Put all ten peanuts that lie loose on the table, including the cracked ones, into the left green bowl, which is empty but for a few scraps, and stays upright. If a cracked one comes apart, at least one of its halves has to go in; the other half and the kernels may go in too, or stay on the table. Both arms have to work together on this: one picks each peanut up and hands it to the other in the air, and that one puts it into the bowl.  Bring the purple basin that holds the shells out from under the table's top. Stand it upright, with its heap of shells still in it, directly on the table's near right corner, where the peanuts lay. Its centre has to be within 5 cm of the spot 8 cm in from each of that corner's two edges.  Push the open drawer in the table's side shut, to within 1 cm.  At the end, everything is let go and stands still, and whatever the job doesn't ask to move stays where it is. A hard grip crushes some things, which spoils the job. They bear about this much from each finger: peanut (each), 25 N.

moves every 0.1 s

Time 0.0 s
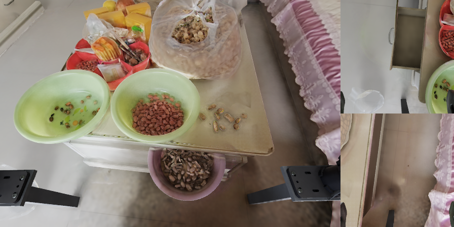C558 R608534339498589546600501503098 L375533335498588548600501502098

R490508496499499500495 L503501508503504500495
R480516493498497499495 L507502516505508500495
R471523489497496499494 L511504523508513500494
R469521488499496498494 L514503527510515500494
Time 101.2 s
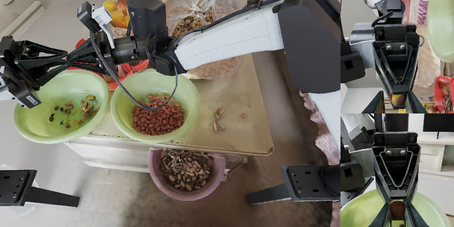C558 R442561325403502475475502597016 L443560325597501526499600499023

L499501501499500500495
L499501500500500500495
L499500500500500500494
L499499500501500500494
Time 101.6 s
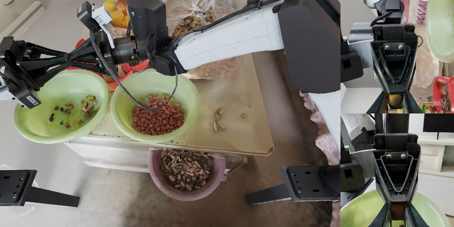C558 R442561325403502475475502597016 L443561325597501526499600498016

L499499500501500500494
L499499500501500499495
L500499500501500499495
hold
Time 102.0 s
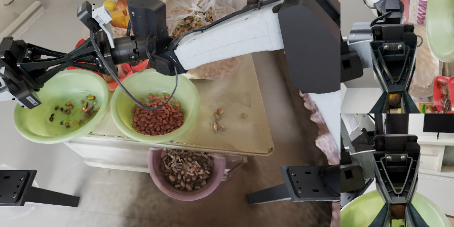C558 R442560325403502475475502597016 L443561325597501526499600499014

hold
hold
hold
L500498500500501500507
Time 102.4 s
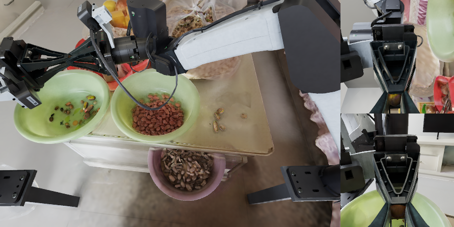C558 R442560325403502475475502597016 L443561325597501526499600499013

hold
hold
R500501500500500499519
R500501500500500499519
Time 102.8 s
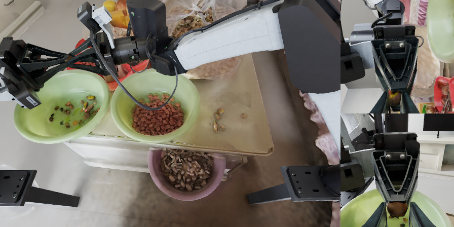C558 R442561325403503475475503597028 L443561324597501525500600499013

R500499500500500500512
R500495500 L500500502
R500494500 L500501503
R500494500 L500502502
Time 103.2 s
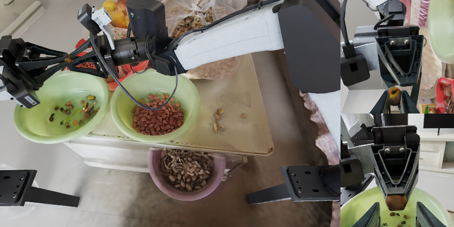C558 R442562325403504475475504597035 L443560324597500524500600500013

R506494502 L499503502
R512494503 L499503501
R524494505502499501500 L501507504495497502500
R534488508503499501500 L503512506491496503500
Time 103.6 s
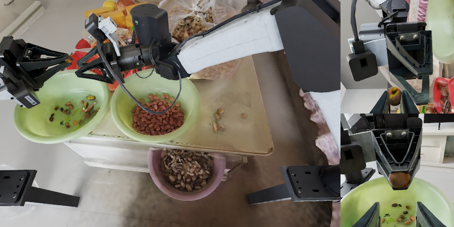C558 R446568325403507475475507597035 L442561325597502525499600496013

R543478510508496498500 L504520508486495505500
R546472507513492494500 L506527510483493507500
R533475501512491494500 L505523507486495506500
R535486495512489490500 L505527505485495508500
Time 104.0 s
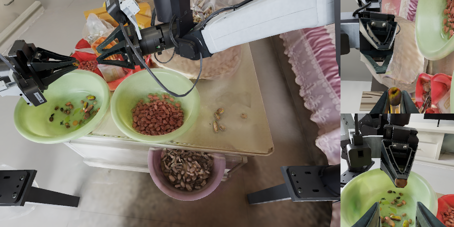C558 R458561330405514474473498596035 L443567328595510530495598482013

R539501492510488485500 L504530504484494509500
R534506491507490486500 L504526502486496508500
R539501492508490486500 L502528499486496510500
R543496493510490486500 L501530498486496511500
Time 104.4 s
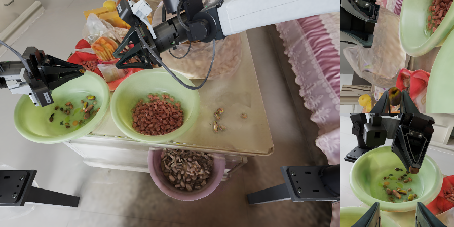C558 R468565329410531468465496594035 L444574329592523532489594467013

R539493492509490488500 L502527496487497510500
R543492491509489488500 L501527494487497511500
R547496489509489487500 L500528493487497511500
R546498488508490486500 L500525492488497511500
